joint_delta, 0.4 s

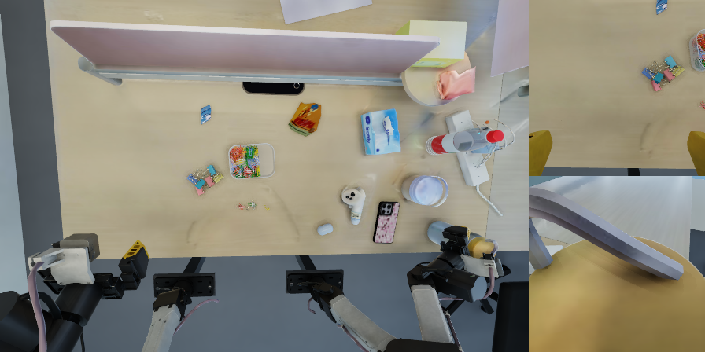R joints -69 105 45 41 0 -1, 176 -690 125, 34 -89 -32, -93 -36 0, 94. L joints 14 76 97 -83 6 13, 273 279 317, 49 1 -87, 0 -100 -1, 94. Camera 459 1 762, -10 -6 -99, 1 -100 6

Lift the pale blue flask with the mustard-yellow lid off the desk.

R500501503498501499497
